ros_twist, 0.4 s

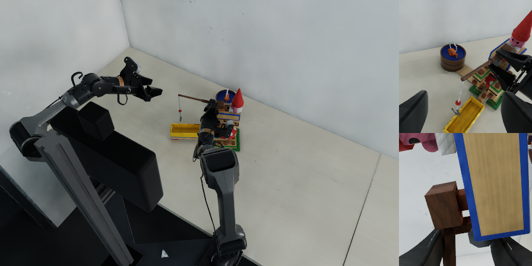R 413 18 215, 91 41 1, -7 18 -98, 42. L 280 181 349, 78 -37 -50, -39 -92 8, 64. Camera -346 -411 1176, 51 33 -79, 53 -85 -1

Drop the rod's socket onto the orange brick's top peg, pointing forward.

right_twist: {linear: {x: 0.000, y: 0.001, z: -0.008}, angular: {x: 0.00, y: 0.00, z: 0.00}}
right_gripper: {position: 0.000}
left_twist: {linear: {x: 0.000, y: 0.000, z: 0.000}, angular: {x: 0.00, y: 0.00, z: 0.00}}
left_gripper: {position: 0.064}
